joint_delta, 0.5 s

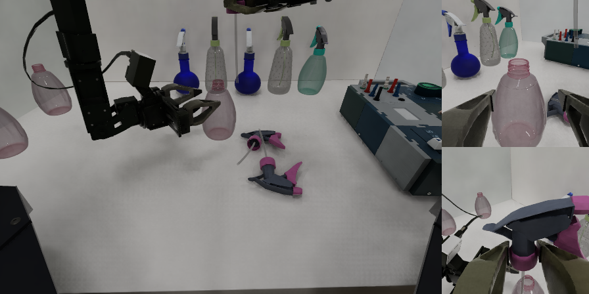R joints 34 -11 57 -29 -39 20, 314 -32 279, 62 76 -20, 77 -64 -4, 28. L joints -25 45 49 28 -94 1, 325 27 104, 56 -83 -5, -83 -56 0, 67. Camera -116 -8 310, 80 1 -60, 1 -100 -1

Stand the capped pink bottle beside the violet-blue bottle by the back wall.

R500500500500500500472 L489502460487533483501
